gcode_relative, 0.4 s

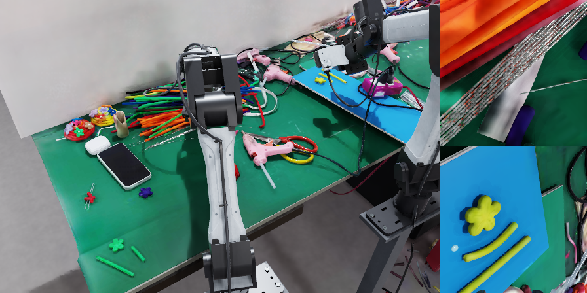R 416 -341 121, 67 -7 -74, 74 -8 67, 20. L 453 52 14, 11 -10 -99, -64 -77 1, 7. Camera -327 428 756, 64 -35 -68, -48 -88 -1

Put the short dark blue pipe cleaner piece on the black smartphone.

T1 G91 G1 X-0.3 Y0.0 Z-1.3 A0.0 B0.0 C0.0 S19.7
T2 G91 G1 X-0.1 Y-0.3 Z0.3 A0.1 B-0.1 C0.0 S0.0
